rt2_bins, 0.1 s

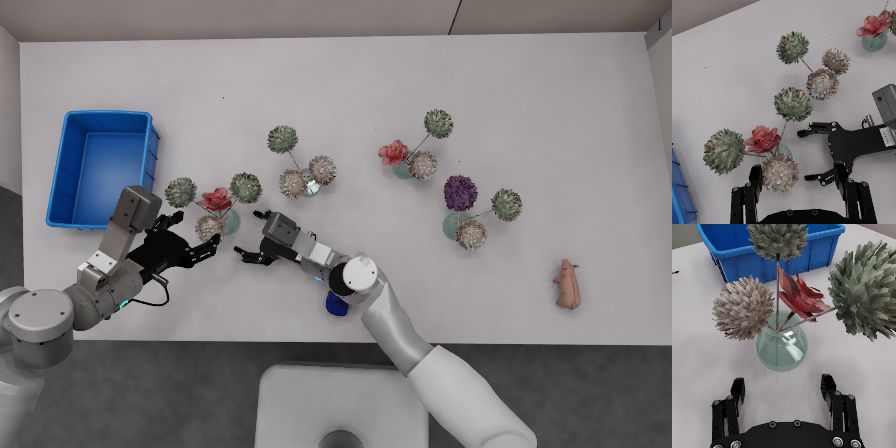R 510 145 27, 44 83 -35, 88 -47 0, 72. L 481 203 187, 61 -44 -66, -55 -84 6, 68. Camera 295 -15 895, 25 -1 -97, -4 -100 0

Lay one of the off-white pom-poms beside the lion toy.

0 131 134 127 129 128 128 0 129 132 117 124 131 137 22
